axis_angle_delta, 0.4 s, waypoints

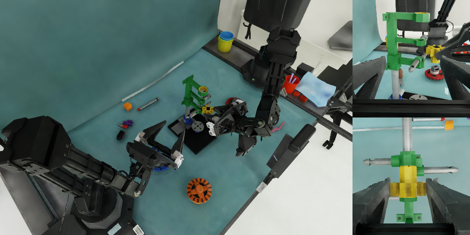R -53 17 187, 87 -2 -49, 4 100 2, 37. L -29 174 218, 24 -96 17, -97 -24 0, 62. Camera -332 450 824, 43 -42 -80, -69 -72 0

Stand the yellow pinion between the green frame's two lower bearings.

right position: 1.8 0.1 0.2; rotation: -0.29 0.38 -0.88 0.4; gripper: 2.5
left position: 0.0 0.0 0.0; rotation: -0.70 0.65 0.30 0.1; gripper: 6.3
